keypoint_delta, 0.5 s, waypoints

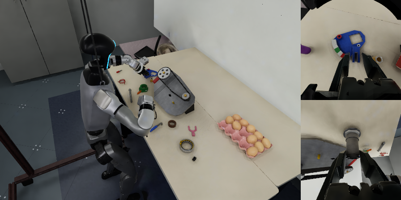R -7 801 832, 17 77 61, -96 -1 28, 30. L -28 828 1184, 53 72 45, 65 -1 -76, 31. Camera 863, 0 67 74, 100 0 0

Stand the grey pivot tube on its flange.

R500506500472500507530500490 L500517498497501502503500496
